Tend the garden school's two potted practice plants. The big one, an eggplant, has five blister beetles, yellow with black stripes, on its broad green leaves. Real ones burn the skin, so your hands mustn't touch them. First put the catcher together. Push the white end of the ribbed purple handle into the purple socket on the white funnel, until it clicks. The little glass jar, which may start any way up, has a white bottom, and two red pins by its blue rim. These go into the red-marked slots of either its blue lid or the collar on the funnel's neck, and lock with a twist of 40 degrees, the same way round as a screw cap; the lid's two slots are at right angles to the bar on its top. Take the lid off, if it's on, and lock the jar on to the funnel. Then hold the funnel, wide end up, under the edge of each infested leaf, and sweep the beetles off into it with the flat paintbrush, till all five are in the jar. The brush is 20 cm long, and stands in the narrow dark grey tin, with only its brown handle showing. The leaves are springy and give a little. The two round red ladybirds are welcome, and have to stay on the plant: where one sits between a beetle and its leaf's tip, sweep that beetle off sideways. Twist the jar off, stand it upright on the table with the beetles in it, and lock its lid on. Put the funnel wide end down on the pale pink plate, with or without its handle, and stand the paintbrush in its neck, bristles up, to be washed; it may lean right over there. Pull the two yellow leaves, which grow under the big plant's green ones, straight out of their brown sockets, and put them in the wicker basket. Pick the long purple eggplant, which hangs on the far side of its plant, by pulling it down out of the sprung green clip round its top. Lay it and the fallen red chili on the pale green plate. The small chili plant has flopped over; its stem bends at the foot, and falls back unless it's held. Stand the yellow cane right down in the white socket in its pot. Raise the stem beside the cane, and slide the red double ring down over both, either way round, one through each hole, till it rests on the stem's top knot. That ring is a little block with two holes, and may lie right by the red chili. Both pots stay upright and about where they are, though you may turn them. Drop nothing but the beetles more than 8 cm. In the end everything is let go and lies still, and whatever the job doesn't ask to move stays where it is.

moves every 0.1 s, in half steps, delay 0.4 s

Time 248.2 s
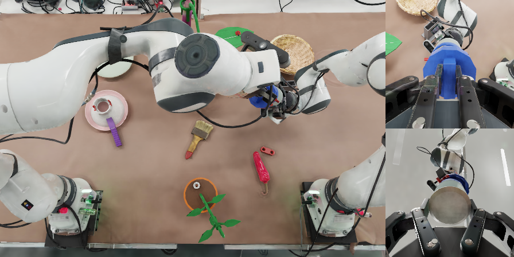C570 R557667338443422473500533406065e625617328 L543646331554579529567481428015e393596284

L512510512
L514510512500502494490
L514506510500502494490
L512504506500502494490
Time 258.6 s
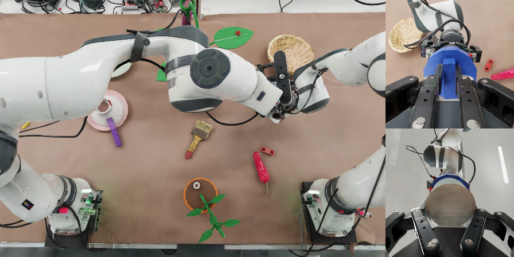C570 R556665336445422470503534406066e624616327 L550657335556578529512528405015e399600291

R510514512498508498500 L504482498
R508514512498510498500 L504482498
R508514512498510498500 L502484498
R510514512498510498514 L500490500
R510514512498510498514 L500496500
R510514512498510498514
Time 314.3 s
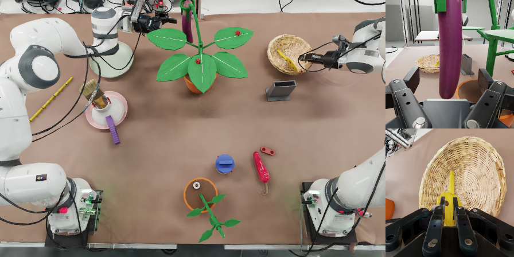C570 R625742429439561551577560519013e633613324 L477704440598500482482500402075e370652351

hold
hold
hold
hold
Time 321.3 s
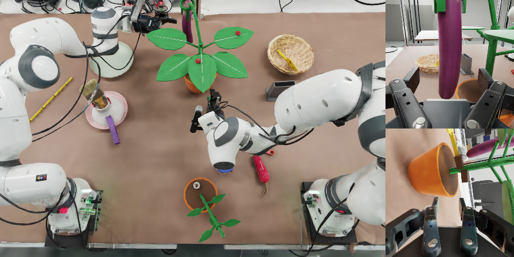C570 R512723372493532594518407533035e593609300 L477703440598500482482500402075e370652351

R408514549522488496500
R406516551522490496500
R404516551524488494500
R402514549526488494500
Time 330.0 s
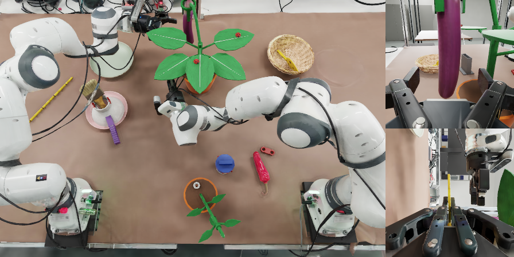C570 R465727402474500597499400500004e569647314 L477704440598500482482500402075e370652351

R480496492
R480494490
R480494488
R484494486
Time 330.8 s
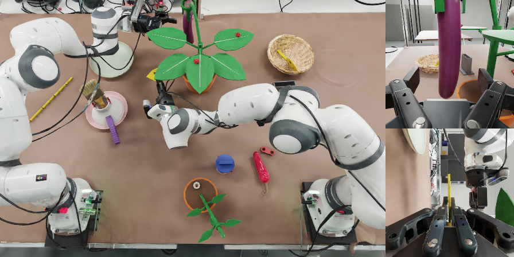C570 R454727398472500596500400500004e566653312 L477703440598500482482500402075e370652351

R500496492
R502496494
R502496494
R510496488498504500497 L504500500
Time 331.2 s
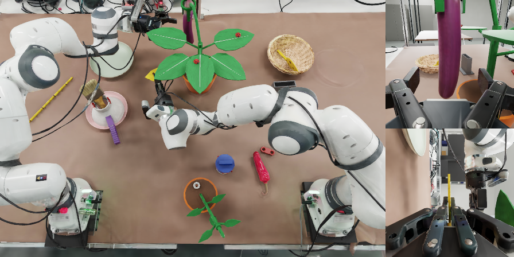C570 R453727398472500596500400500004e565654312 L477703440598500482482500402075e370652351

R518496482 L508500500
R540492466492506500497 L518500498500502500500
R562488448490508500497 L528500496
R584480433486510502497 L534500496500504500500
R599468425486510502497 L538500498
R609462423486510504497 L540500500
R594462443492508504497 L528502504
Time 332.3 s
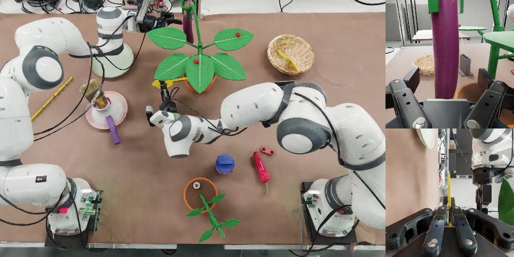C570 R462729388477509597499400509004e568645311 L484703437598501480480501402075e373652350

R602464441492510504497 L524508508494504498500
R608462441492510504497 L522510508494504498500
R616464435490512504497 L520510508494504498500
R602464447494510504497 L514510506494502500500
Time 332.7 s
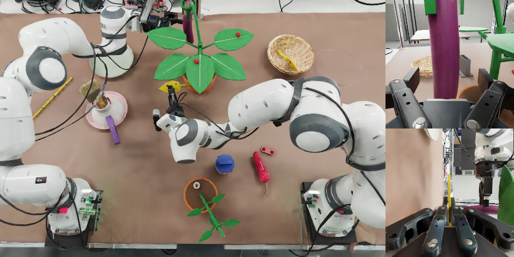C570 R469728382480515597500401515004e571636310 L487702437598501479479502402075e375652350

R606462445494510504497 L510508506494502500500
R610462443494510504497 L506508506494502500500
R618464437492512504497 L506508508494502500500
R604466449494510504497 L506508508494502500500
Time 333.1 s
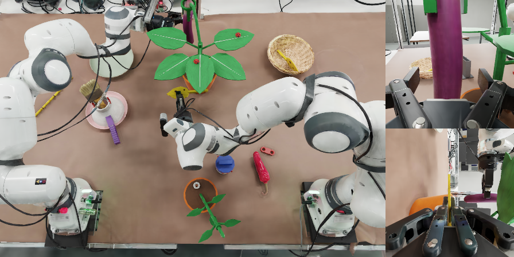C570 R478727375483521596501402521004e576628307 L491702436598501478478503402075e378655351

R606464449494508504497 L504510508494502500500
R610464449492510504497 L502510508494502500500
R620466443490510506497 L500510508494502500500
R602466455494508506497 L500508508
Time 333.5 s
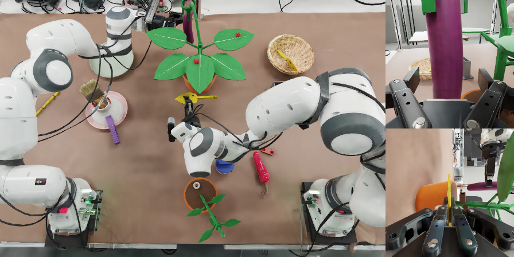C570 R489726366487527595502404528004e581620304 L493702436598500478478503402075e379655351

R610464463494510506497 L498506504
R622466471492512504497
R626468475490512504497 L498496496
R634464489488514506497 L498494494
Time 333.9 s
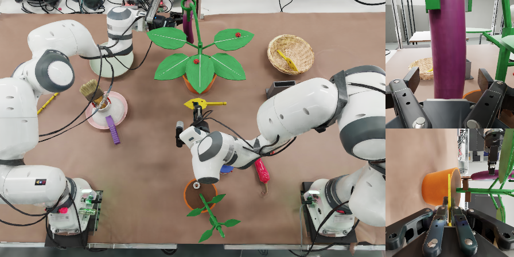C570 R498724359490533594503406533004e586613300 L493703437598500478478501402075e380657351

R640460503488514506497 L500492494
R640460511488514508497 L500492494
R640460523490514506497 L498494494
R642462531490516506497 L498494494
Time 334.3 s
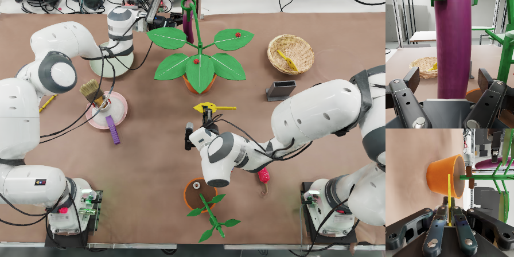C570 R509724355493540592505408540004e593607295 L493704438598500479479500402075e380659351

R642464535490516504497 L498496492
R618468527494514502497 L498496492
R616468527492514502497 L498496492
R618470525490514502497 L498496492
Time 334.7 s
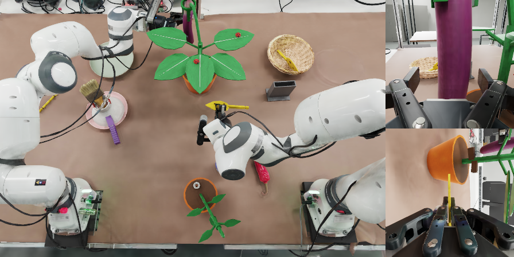C570 R520722356496547588508412547004e602600290 L493704438598500479479500402075e380659351

R626470529488514502497 L498496492
R612470523492512500497 L498494494
R614470525492512500497 L498494498
R616470521490514500497 L496494500
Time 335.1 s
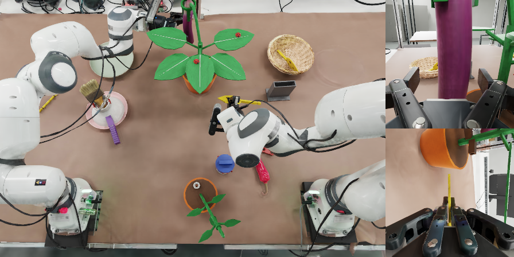C570 R534720363499554584514417553004e611596283 L493704438598500478478500402075e380659351

R624472525488514500497 L496496500
R608474517492514500497 L494498500
R610476521492514502497 L496498500498500500460
R610478519490514502497 L496498500498500500460
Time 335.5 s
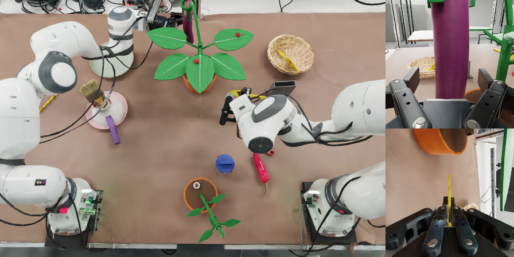C570 R544718369501560580517421559004e616594279 L494704437597500477477500403075e380659351

R616482525486514502497 L496498500500500500460
R600482517490512500497 L496498500500500500460
R596486523490514500497 L496498500500500498460
R592492527488514502497 L496498500500500498465
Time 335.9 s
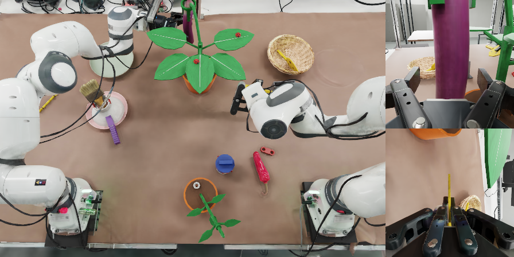C570 R555716374504565576520425563004e621593276 L494704437597500477477500403066e380659351

R594496535486514502497 L496498500500500498465
R590500551484514502497 L496498500500500498465
R582506563484516502497 L496498500
R571516569484514502497 L496498500
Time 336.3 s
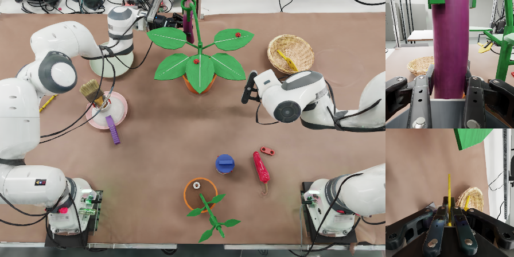C570 R566715381506570571523430567004e624593276 L494704437597501477477500403035e380659351

R548522550486512502497 L496498500
R542534552484512502497 L496498500
R542538558484512502497 L496498500
R546538568482512502497 L496498500
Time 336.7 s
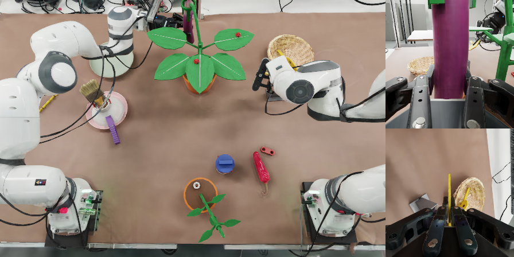C570 R578714390509575566527435571004e625593278 L494704437597500477477500403035e380659351

R540532556486510502497
R542534560484510500497
R542534562484510502497
R547534570482512502497
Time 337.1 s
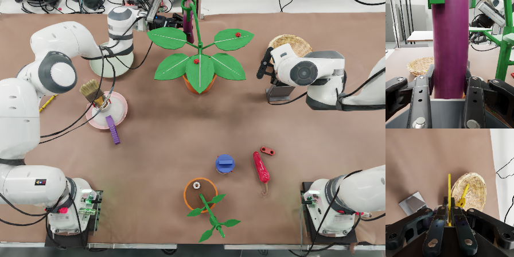C570 R583716399511579560531440573004e625594286 L493704437597500477477499403035e380659351

R540528556486510500497
R542530558486510500497
R544534560484512500497
R550534568482514500497
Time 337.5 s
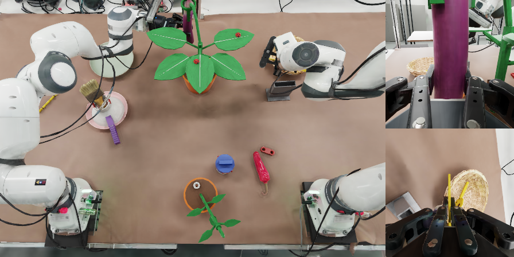C570 R588719408512583555533444576004e624596294 L493704437597500477477499403035e380659351

R544528554486512498497
R544530556484512498497
R542532558482512498497
R544534564480512500497
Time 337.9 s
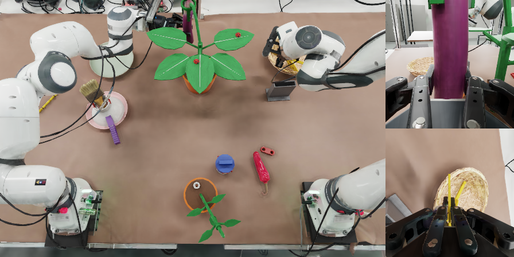C570 R592722418513586550537449578004e624599302 L493704437597500477477499403035e380659351

R536528552484510500497
R536534554484510500497
R538540554482512500497
R534538546482512500497
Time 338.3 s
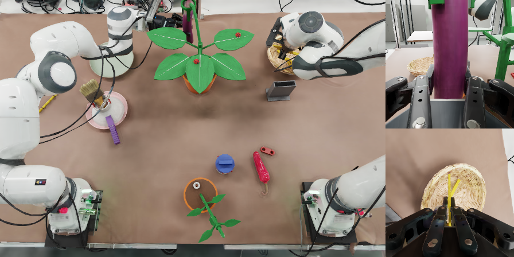C570 R599725430514589543540455580004e625604312 L493704437597500477477500403035e380659351

R530546544482510500497
R526554538484510500497
R518546522486508500497
R512548508488506500497
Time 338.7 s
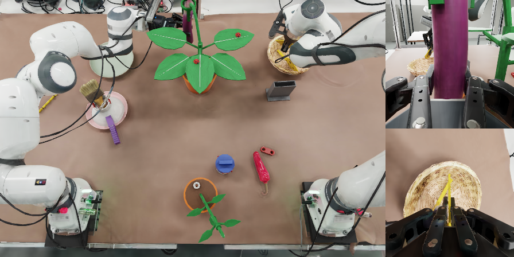C570 R604729440515591538543459581004e626610320 L493704437597500477477500403035e380659351

R506548496490504500497
R504536486492504500497
R504534484492504500497
R506530484494504500497
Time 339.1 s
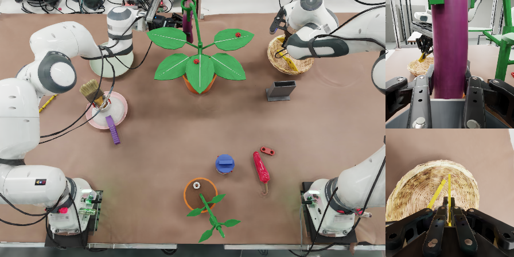C570 R608735447516593533546463581004e627616327 L493704437597500477477500403035e380659351

R504526486
R506526488
R506524488
R508522490
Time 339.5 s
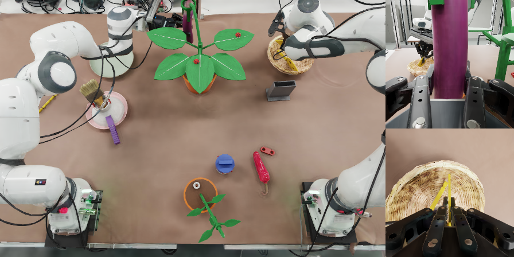C570 R608740448516594531546465582004e627620331 L493704437597500477477500403035e380659351

R508520490
R510520490
R510518490
R512514490
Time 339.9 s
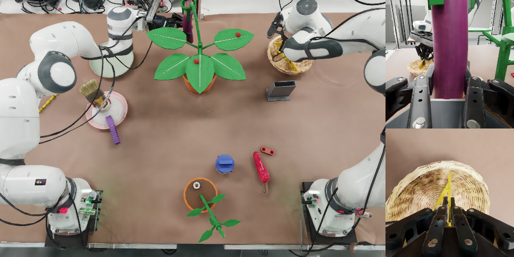C570 R607743448516594531546466582004e627621332 L493704437597500477477500403035e380659351

R512510490
R512506490500504496497
R512504490500504496497
R512504490500504496497
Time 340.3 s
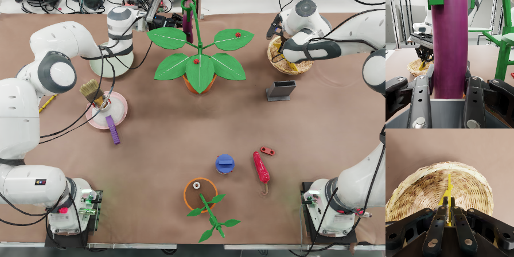C570 R607746447515594530546466582004e627622333 L493704437597499477477500403035e380659351

R510504490
R508504490
R508504490
R504502490
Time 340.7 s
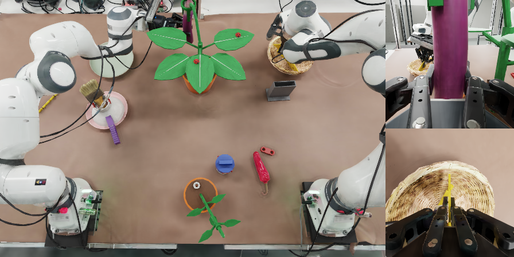C570 R607746447515594530546466582004e627622333 L493703437597500477477500403035e380659351

R502500490
R502498492
R502498492
R502498492
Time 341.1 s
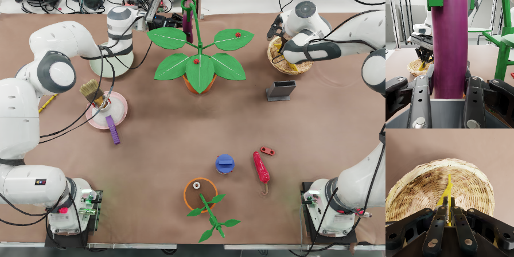C570 R608747447516594530546466582004e627623333 L493703437597500477477500403035e380659351

R502498492
R502498492
R502498494
R502496496
R502494496
R502494498
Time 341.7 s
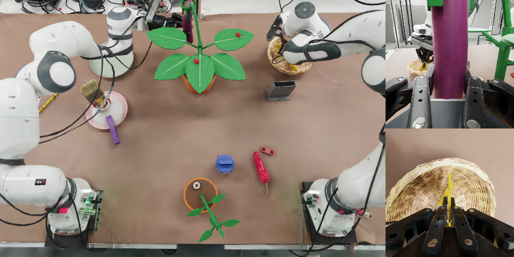C570 R608747447517594530547466581004e627623333 L493703437597500477477500403035e380659351

R502494498
R502494498
R502494498
R502494498
R502494498
R502494498
R502494498
R502494498500500500514 L500508502
R502494498500500500509 L500516502
R502496496498500500520 L500534502
R502498496498500500510 L500552502
R502500494498500500510 L500570502
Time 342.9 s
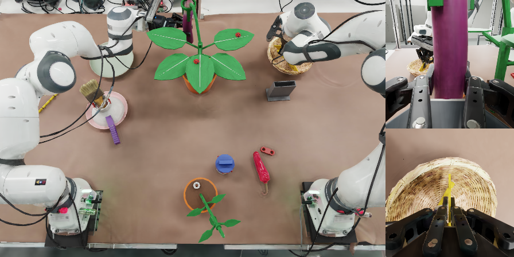C570 R608747447517594530547466581004e627622333 L493703437597500477477500403035e380659351

R500500494 L502584502
R500492492 L504592502
R498486490 L506596504
R496466486 L506594508
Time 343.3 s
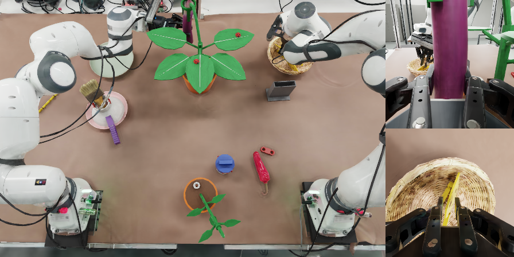C570 R608747447517594530547465581022e627622333 L493705437597500477477500403035e380659351

R494454480 L508582512
R492454478 L508562512
R490456476 L506550512
R490464476 L504542510
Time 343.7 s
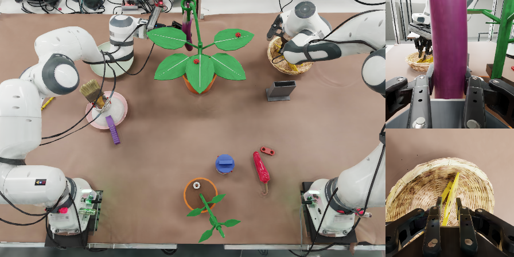C570 R608746447517594530547465581024e627622332 L492715435597500477477499403035e380664352

R492472478 L502538506
R492478480496502504500 L500534504
R494482482496502504500 L500534502
R494488484496502506500 L500530500
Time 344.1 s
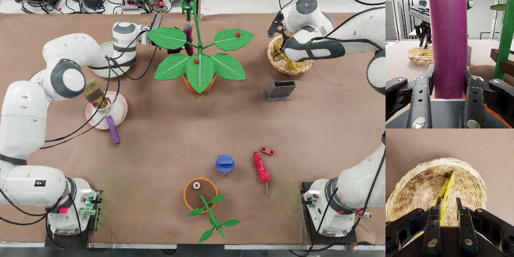C570 R608739446518593531546464581024e626618329 L493724436598500479479499402035e382671352

R492488484496502506500 L500532500
R492486484494502506500 L500532498
R492486484494502506500 L498532498502506502490
R492490484494502506500 L498530498502506502490
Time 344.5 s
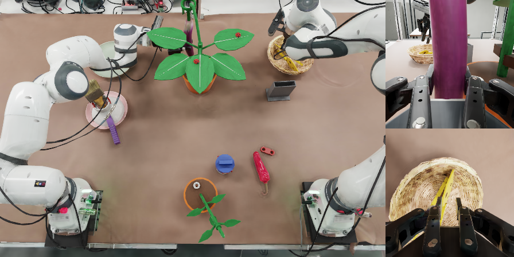C570 R607735445519593532546463581024e626616327 L493726437598499479479499402035e383674352

R490496486496502506500 L498526498502506502490
R492500486494502506500 L498522496502506502490
R492504488494502506500 L498520496502506502490
R492504488494502506500 L498520496502506502490
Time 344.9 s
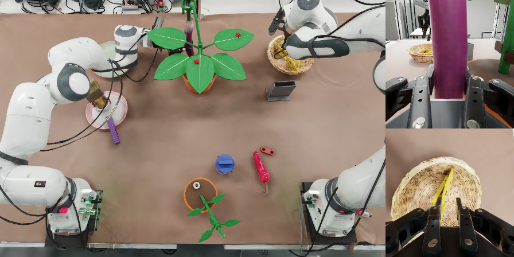C570 R608733444520593532546463581024e627615326 L493728437598499479479499402035e384676352

R490502490496500508500 L498520496502506502490
R490502490496500508500 L498520496502506502490
R490502490496500508500 L498520496502506502490
R490502490496500508500 L498520496502506502490
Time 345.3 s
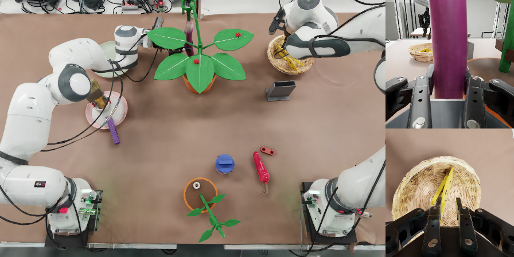C570 R608732444520593531546463581024e627614325 L493729437598499480480499402035e384676352

R490502492496500508500 L498514500
R492500492496500506500 L496504510
R496500496 L494492518
R496500496 L492480522
R496500496 L492476524
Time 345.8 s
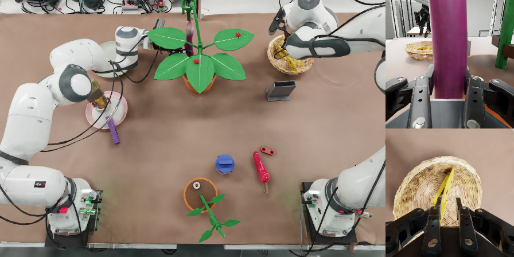C570 R607732443519593531547464581024e627614325 L494731435597500477477499403035e384678352

R496500496 L492474522
R498500498 L492476522
L492478520
L492478520
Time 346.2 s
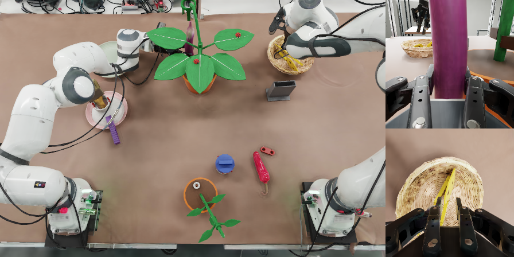C570 R607732443518594530548465581024e627614325 L494734434597500476476499403035e385680351

L492478520
L492478520
L492478520
L492478520
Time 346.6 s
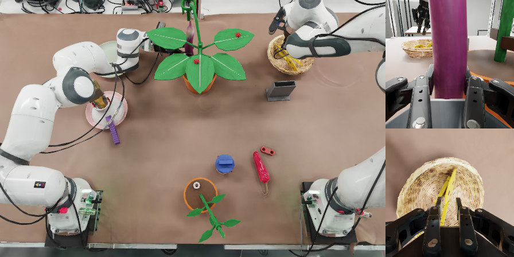C570 R607732443518594530548465581024e627614325 L494734434597500476476499403035e385680351

L494480518
L496484512
L498492506
L502496502
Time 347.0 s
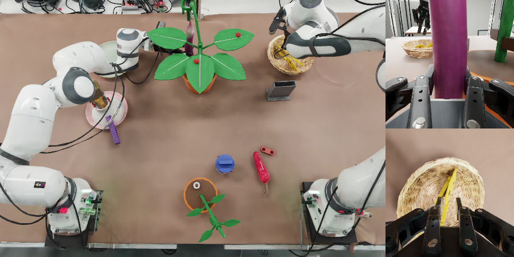C570 R606732443517594530547466581024e627614325 L494733435597500476476499403035e385680351

hold
hold
L494498502498498500490
L488498506498498504490
